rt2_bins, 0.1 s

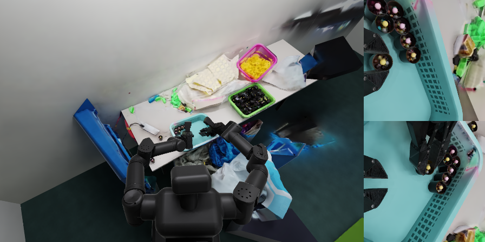R 595 -123 56, 27 55 -79, 90 -44 0, 17. L 600 -9 35, 67 1 -74, 1 -100 0, 28. Camera -103 25 1388, 51 0 -86, 1 -100 0

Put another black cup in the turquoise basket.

0 128 128 128 128 128 128 216 127 128 129 128 127 128 165
